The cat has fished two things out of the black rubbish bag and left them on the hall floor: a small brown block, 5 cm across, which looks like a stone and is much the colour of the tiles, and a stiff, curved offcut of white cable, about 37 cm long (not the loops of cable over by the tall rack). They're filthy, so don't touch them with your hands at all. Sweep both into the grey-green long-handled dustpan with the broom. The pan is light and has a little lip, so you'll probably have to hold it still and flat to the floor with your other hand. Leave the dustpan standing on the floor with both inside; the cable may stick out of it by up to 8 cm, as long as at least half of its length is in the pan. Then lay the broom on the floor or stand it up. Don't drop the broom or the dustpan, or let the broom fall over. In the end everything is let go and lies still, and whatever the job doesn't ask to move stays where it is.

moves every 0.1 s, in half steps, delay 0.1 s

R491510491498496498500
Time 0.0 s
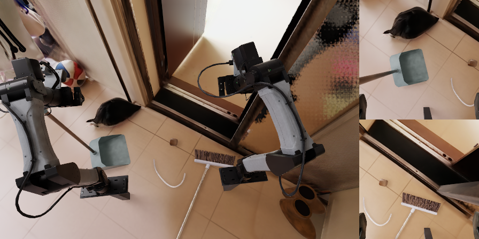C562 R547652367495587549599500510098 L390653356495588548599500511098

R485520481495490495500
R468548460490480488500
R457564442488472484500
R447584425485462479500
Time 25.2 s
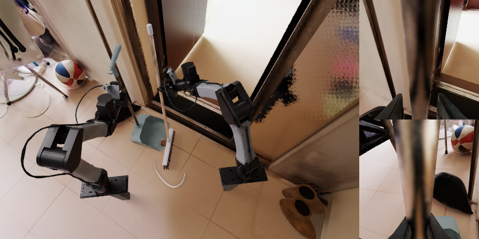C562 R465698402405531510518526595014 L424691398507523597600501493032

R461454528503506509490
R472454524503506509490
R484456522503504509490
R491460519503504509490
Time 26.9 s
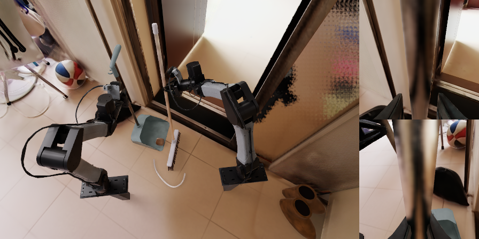C562 R474698402407534511521527594014 L424691398507524597600501493032

R510436502507498509490
R508444503507500509490
R504460503505500507490
R500482502
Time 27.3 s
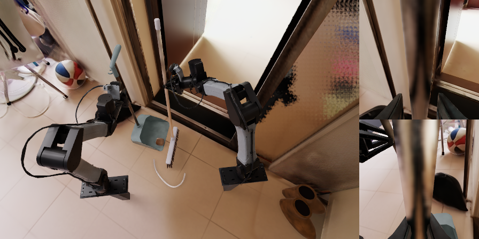C562 R476691402406531512520525595014 L424691398507524597600501493032

hold
hold
R499502504
R499502504
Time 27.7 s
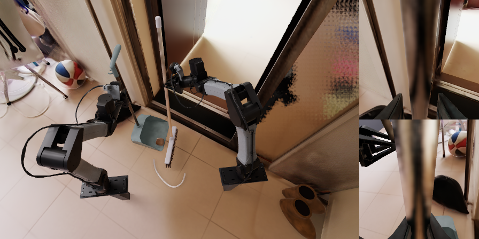C562 R476690402405530511519526595014 L424691398507524597600501493032

R499502504
R499502504
R499502504
R500502502
hold
R499502504
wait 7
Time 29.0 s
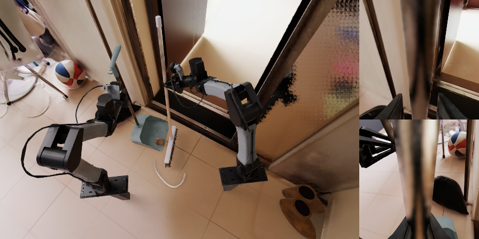C562 R476689402405529512519525595014 L424692398507524597600501493032

R500504500
R500506500
R500506500
R503502492498500500490 L491498517
R508498485496502497490 L481496531
R520490465492504497490 L485490530
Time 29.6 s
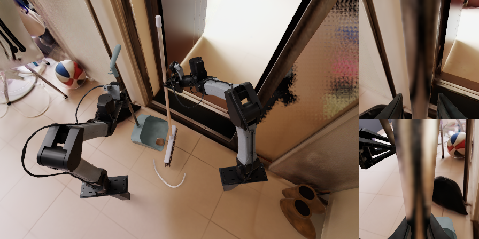C562 R476689402405529512520525595014 L423693399506525597600501494032

R531482444488506496490 L494474525506502501500
R546474412483510493490 L501470518508504501500
R554468393479514493490 L499472516508502501500
R558482378477520490490 L497474516508502501468
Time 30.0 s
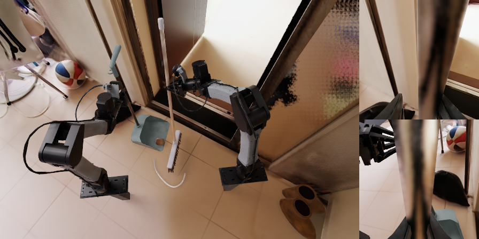C562 R481688394407533515524528593014 L422694400506527596600501494032

R561500370476526486490 L497474516508502501468
R558522364477532482490 L496476512506500501484
R558534364479538480490 L498476510506500499484
R561532370490538486490 L499476508506500499484
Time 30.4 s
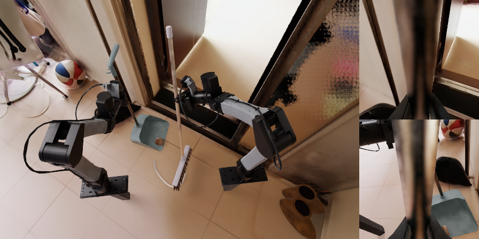C562 R491685373412541523537532587014 L422694401507527596600501492016

R567526375498538488490 L499478506506500499490
R567520383507530495490 L501456506506500499490
R567520387510522500490 L503434505507500497490
R557534412512512504490 L497416493509500497490
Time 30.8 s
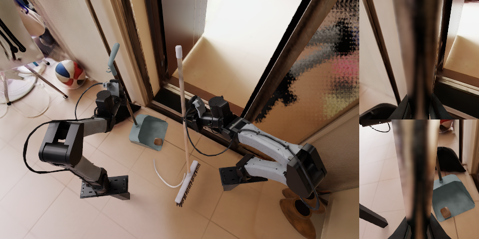C562 R500685350416542534548528583014 L422694402507529596600503492016

R546548428510506504490 L490400484513502496490
R529562460 L463408452515510496490
R516566476498504498490 L442422422517518497490
R509558491 L431454390512526498490
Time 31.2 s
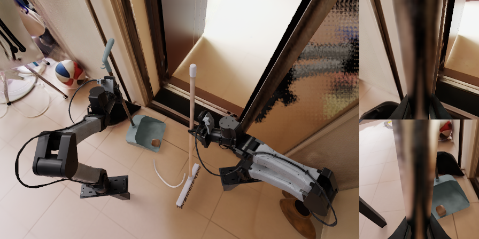C562 R506688338415536538548523585014 L416684398507528596600502493016

R507556495494504497490 L438496369504534501490
R505550495494502497490 L456524357496536499490
R503542494 L473528354496538497490
R505540495495502495490 L497514368503536496490
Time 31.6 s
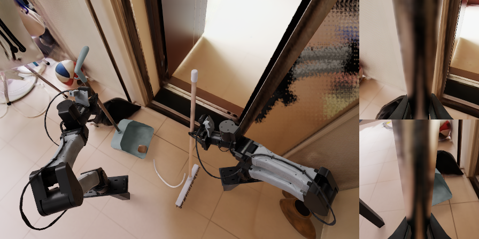C562 R506692338415534539548523585014 L397680379509527596599503490016

R505542495495502495490 L512502385509534495490
R505540495495502495490 L525504409509534497490
R505536495495502495490 L526516427507530497490
R503532494495502495490 L531524448505528495490
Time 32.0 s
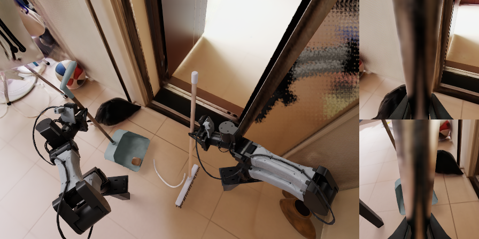C562 R506694338415534540548523585014 L390680361514526596599502485016

R503530494495502495490 L532524463503524494490
R505528495495502495490 L534520475503522492490
R505528495495502495490 L531518481501518492490
R505526495494502497490 L531518485501516492490
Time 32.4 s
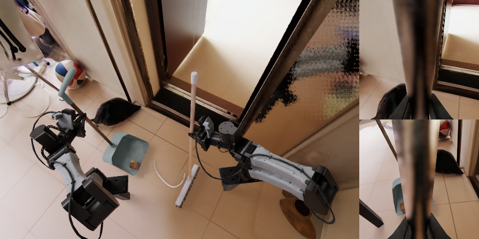C562 R506695338415535540549522584014 L390681356520524595598504479016

R505522495494500497490 L529520486499514492490
R503514496 L528518488499512492490
R500508498 L526520490500510490490
R500508498 L526518490500510490490
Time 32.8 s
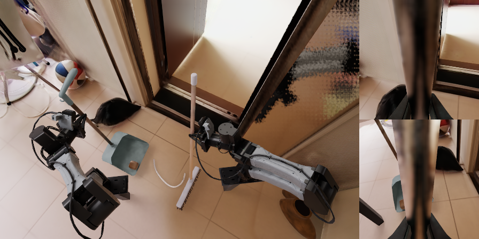C562 R507697337416536540549524584014 L391681356521524595597505478016

R500506498 L526520490498510489490
R500504498 L521514493498508489490
R500504498 L515510496499506494490
R500504498 L509504497
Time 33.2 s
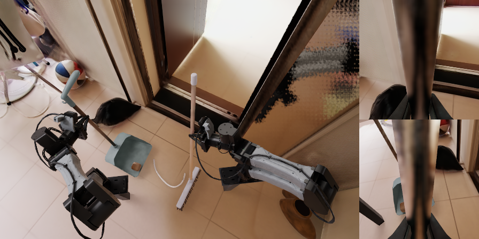C562 R507697337416537540550524583014 L393683355524524594597502474016

L504502499
hold
hold
hold
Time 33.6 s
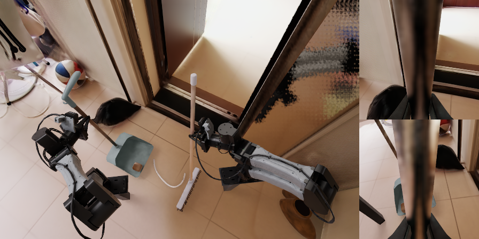C562 R507698337416537539549525584014 L394683355526523594596502473016

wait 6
R507500507500500500490 L496500514494498499490
R512500512498502502490 L492500527488498500490
R511498510 L488498524490496500490
R506496503 L485488518495494503490
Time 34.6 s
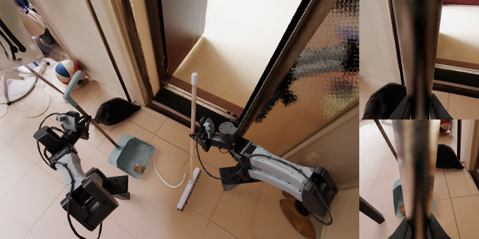C562 R508698338416537539549525583014 L394686356528528592596496472016

R502496500 L486478512501494506490
R502496500 L488474510503496509490
R502496500 L488482510505498509490
R502496500 L491488509505498507490
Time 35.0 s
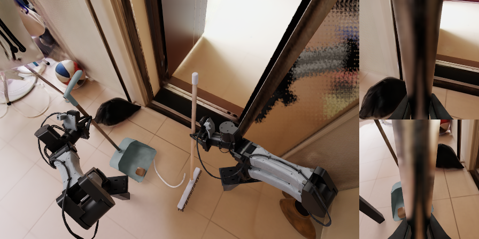C562 R508698338415537538549525583014 L394687357526529592597496474016

L491502507503500507490
L493518505
L495528503
L500534500
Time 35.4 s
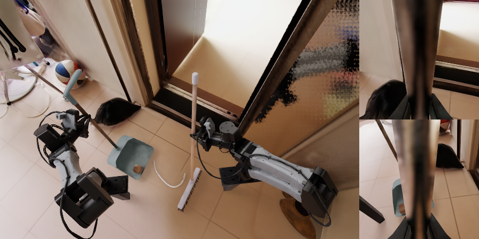C562 R508698338416537538549525583014 L392686358525527593597500474016

R491500505 L502534498
R482500509 L503532496
R463498518 L500524498
R445496526 L500518498
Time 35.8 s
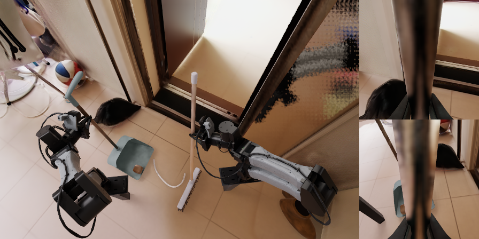C562 R507699339415537538549526584014 L393689358525528593597499474016

R436494534 L500514498
R431490540 L500512498
R430486544502506502490 L500512498500500500517
R430486545502506502490 L500512498500500500517
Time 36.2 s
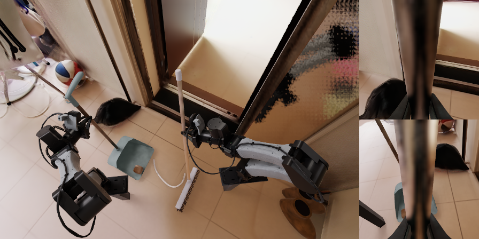C562 R496701343415539536548526584014 L392689358525527593597499474018

R428482547503506505490 L502512498498500500513
R423476548503506505490 L501520496494498497500
R421470550505506507490 L499518496494496499500
R419464552507508509490 L496516497494496499500
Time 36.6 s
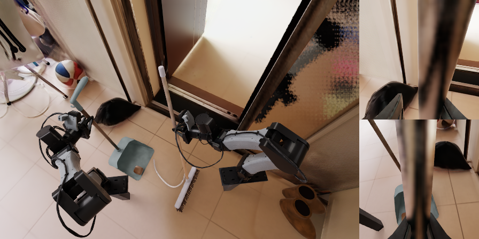C562 R487703348416542535548526584014 L393689358526526593596500473032

R417460551506508511490 L496512499
R417462551505508509490 L496508499
R419466552503508509490 L496508499
R417466551502508511490 L496504499
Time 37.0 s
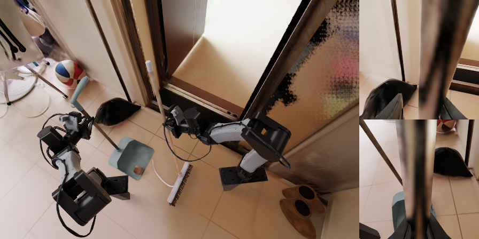C562 R475702355416542536548525584014 L393690358526527593596499474032

R417466550504508511490
R417464550504508513490
R417462551506508515490
R417464551508508515490
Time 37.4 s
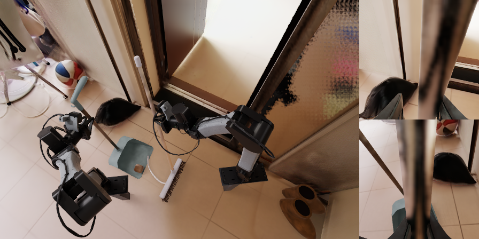C562 R464703361416541536548525584014 L393691358525528593597499475032

R424468547506506515490
R431468542506506515490
R444466534508506513490
R453466527508506513490
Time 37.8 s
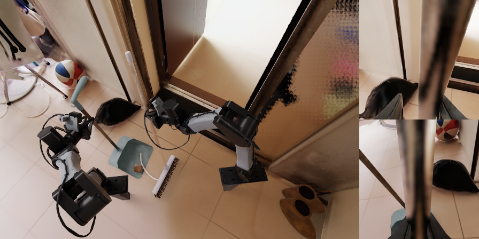C562 R454703367415539536548526584014 L393691358525528593597499474032

R475466514506506511490
R493466507506506511490
R500468502506506511490
R507470497506506511490
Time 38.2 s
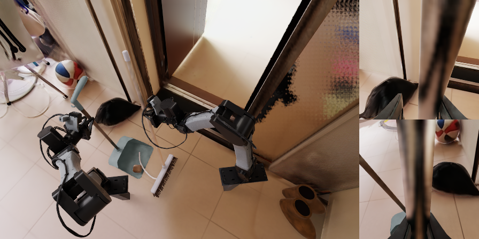C562 R452703368415538537548526584014 L393691358525528593597499475032

R502472500505506509490
R493472505505506509490
R477472515505506509490
R464472523506506511490
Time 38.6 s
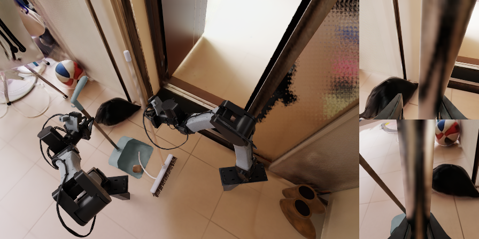C562 R453702367414536537547526584014 L393691358525528593597499475032

R449470530506506513490
R437470537508506513490
R440468533508506513490
R447466530508506513490
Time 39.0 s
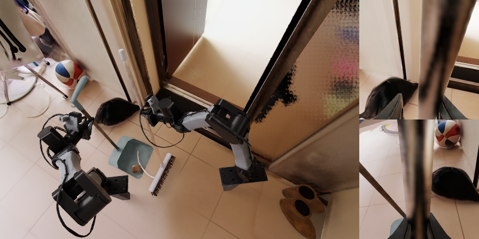C562 R448703370414535537547526584014 L393691358525528593597499475032

R457466526506506513490
R464468521506506511490
R473468516506506511490
R477470515504506511490
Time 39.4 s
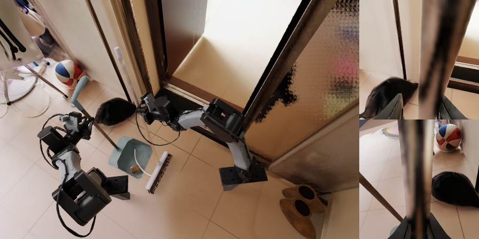C562 R444703373413533538547526585014 L393691358525529593597499475032

R484454510505506509490
R489436506505506509490
R522416489504506511490
R553396470506506511490
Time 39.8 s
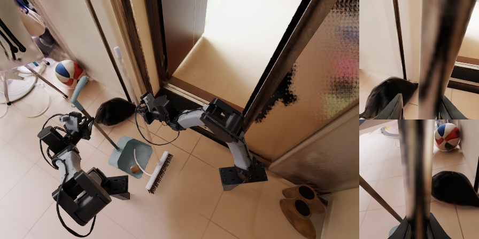C562 R444703373415535539548526584014 L393691358525529593597499475032

R576392457508504513490
R582406454508504515490
R564434466506504511490
R546456477503504509490
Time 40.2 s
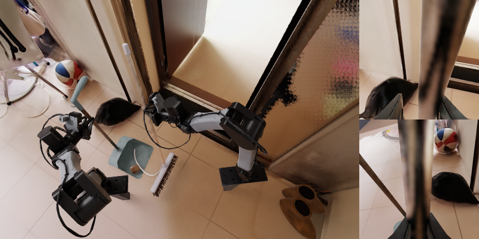C562 R456693365414532539548525584014 L393691358525528593597499474032

R522462491503504509490
R510466500503502509490
R504466503503502509490
R503466505503504509490
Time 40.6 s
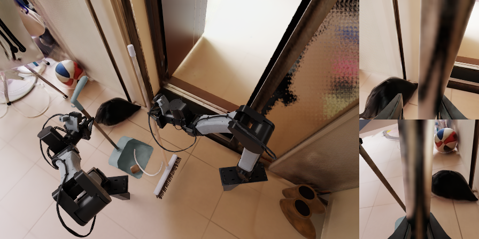C562 R460692363414532539548525584014 L393691358525528593597499474032

R502466502503502509490
R502466502503502509490
R502470502503502509490
R500478502501502506490
